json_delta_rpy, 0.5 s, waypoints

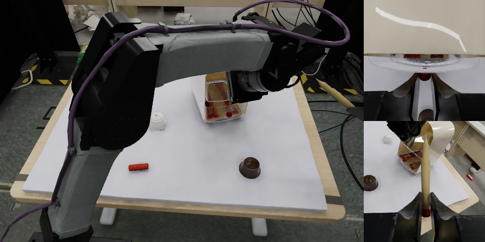R 257 -227 196, 51 86 1, 79 -47 39, 11. L 351 -4 134, 72 26 -65, 33 -94 -2, 17. Camera -116 73 557, 66 7 -75, 8 -100 -3

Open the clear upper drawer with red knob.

{"right": {"rotation": {"roll": 0.0, "pitch": 0.1, "yaw": 0.0}, "grip": 0.00}, "left": {"position": {"x": -61.8, "y": -18.7, "z": -5.8}, "rotation": {"roll": 2.4, "pitch": 0.6, "yaw": 0.5}, "grip": 0.00}}
